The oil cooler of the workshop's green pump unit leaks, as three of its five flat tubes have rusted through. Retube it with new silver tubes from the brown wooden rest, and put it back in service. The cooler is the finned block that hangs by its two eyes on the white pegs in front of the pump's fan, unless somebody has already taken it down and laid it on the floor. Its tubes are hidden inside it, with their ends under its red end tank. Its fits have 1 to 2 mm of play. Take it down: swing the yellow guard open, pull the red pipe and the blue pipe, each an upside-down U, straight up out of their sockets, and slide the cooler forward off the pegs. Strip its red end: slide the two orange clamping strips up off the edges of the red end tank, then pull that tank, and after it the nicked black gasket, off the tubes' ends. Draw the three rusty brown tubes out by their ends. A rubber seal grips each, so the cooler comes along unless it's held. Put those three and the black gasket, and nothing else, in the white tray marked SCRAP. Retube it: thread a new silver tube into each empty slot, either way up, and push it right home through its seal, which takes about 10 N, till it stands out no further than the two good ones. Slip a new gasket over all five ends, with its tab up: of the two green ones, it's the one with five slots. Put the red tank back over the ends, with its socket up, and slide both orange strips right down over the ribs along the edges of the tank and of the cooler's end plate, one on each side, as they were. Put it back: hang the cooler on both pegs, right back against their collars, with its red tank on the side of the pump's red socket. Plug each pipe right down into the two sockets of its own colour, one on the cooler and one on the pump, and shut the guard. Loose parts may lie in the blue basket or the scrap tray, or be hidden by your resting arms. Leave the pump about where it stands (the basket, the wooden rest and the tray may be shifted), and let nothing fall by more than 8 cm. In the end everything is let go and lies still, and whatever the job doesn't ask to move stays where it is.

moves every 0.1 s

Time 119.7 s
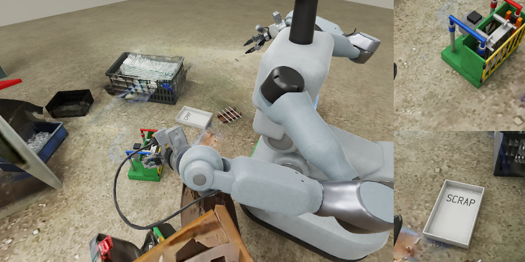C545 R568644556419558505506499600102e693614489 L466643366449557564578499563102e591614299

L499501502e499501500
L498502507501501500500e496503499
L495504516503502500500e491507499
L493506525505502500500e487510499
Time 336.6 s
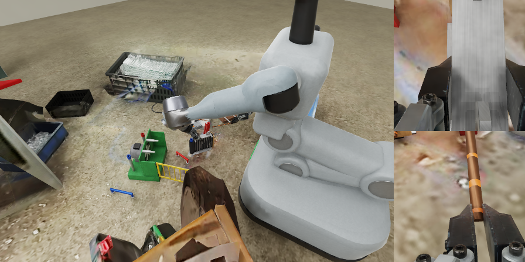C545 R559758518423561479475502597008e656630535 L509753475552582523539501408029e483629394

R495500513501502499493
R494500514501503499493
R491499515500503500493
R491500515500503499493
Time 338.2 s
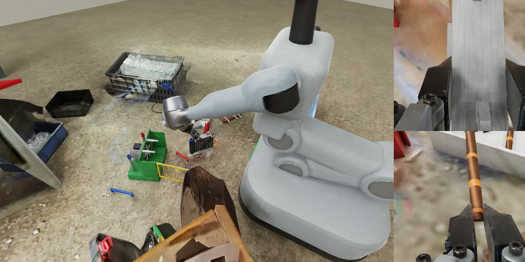C545 R546757536424564491490502599008e652632536 L509753475552582523539501408029e483629394

R490500506500502500493
R488501507500503499493
R485500508500504499493
R484498508500503500493
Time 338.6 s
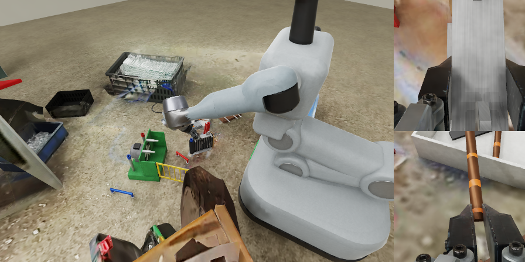C545 R542758539424565494494501600008e651633536 L509753475552582523539501408029e483629394

R484498506500503500493
R484499507500503500493
R484499507500503500493
R489499505
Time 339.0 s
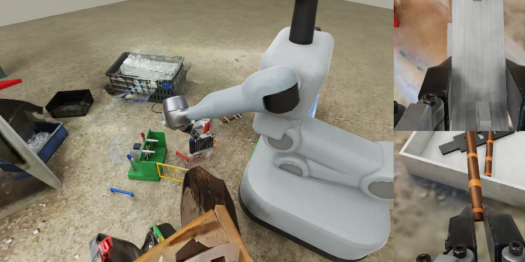C545 R537757541424565497497501600008e649636536 L509753475552582523539501408029e483629394

R489500505500502499493
R487501504500503499493
R482499504500503500493
R483499503500503499493
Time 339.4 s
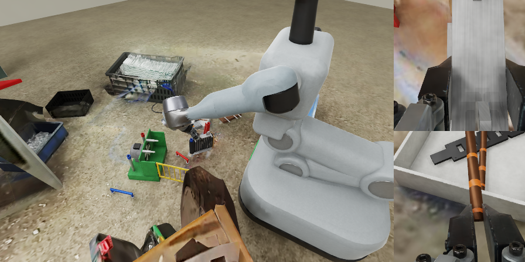C545 R533758543425566500500501600008e647637535 L509753475552582523539501408029e483629394

R483498504500503499493
R483498503500503500493
R482498503500503500493
R487499502
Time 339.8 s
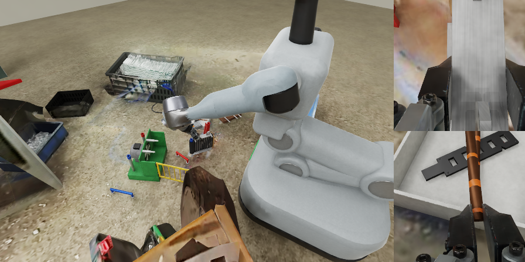C545 R527758544426568503504500600008e645640535 L509753475552582523539501408029e483629394

R487500502499502500493
R486502502499503500493
R484502502500503500493
R484503503500503499493
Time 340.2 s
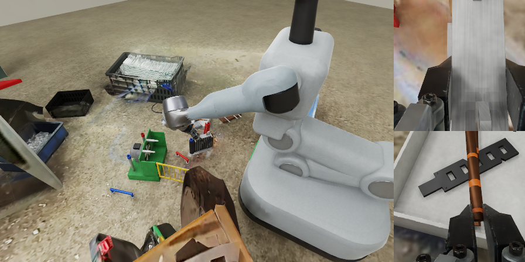C545 R522758545427568505508501600008e642643534 L509753475552582523539501408029e483629394

R485503503500503499493
R485502503
R491501503500502500493e491502502
R495505502
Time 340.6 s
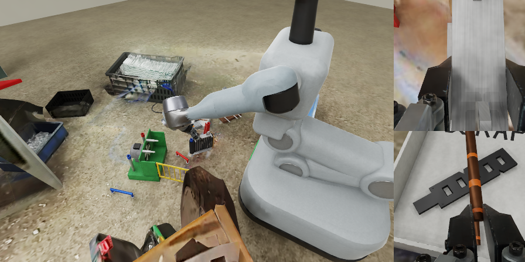C545 R517759546427568508511501599008e639646533 L509753475552582523539501408029e483629394

R497509500
R497510500
R497509500
R498509500
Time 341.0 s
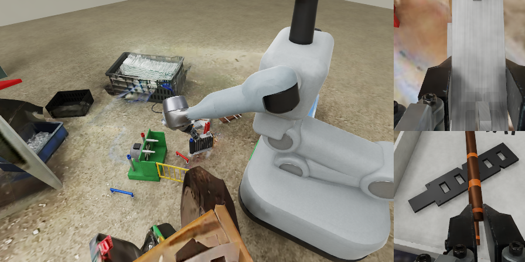C545 R516762546427568508511501599008e637647533 L509753475552582523539501408029e483629394

R498508500
R498506499
R498505500
R498505499
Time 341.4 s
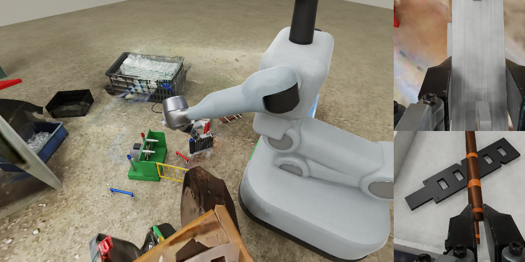C545 R516764546427568508512501599008e635649532 L509753475552582523539501408029e483629394

R499505499
R499505499
R499506499
R498506499
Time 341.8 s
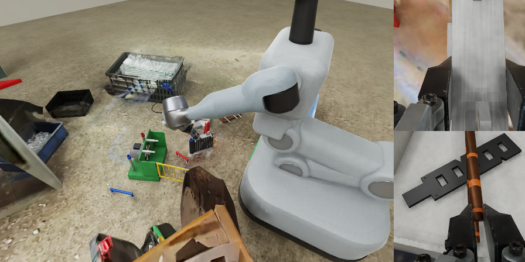C545 R516766546427568508512501599008e635650531 L509753475552582523539501408029e483629394

R499506499
R499505499
R499506499
R498506499
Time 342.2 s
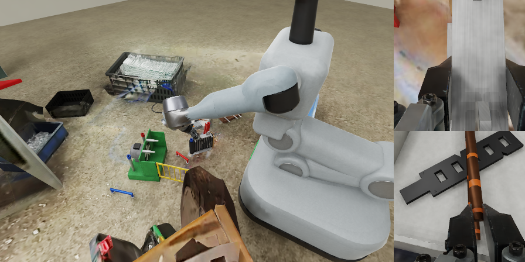C545 R516768546427568508512501599008e634651530 L509753475552582523539501408029e483629394

R499506499
R499503499
R499501499500501499514
R498500499500501500513
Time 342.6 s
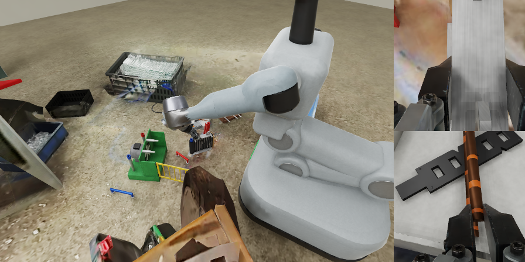C545 R516769547428569509512500599013e633652530 L509753475552582523539501408029e483629394

R498500498500500500511
R499501498
hold
R499501498
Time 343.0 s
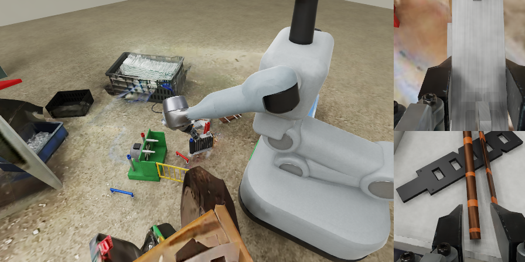C545 R515769547428569509512500599020e633652530 L509753475552582523539501408029e483629394

R499501498
hold
hold
hold
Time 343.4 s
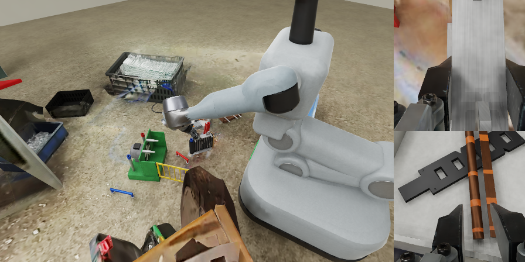C545 R515769546428569509512500599020e633652530 L509753475552582523539501408029e483629394

hold
hold
hold
hold
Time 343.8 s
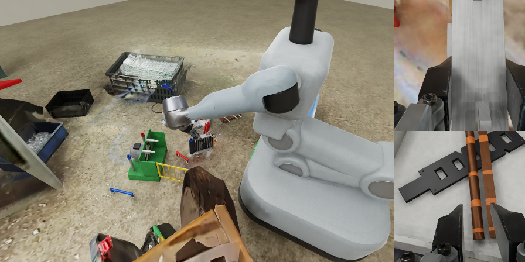C545 R515769546428569509512500599020e633652530 L509753475552582523539501408029e483629394

hold
hold
hold
hold
R500494500
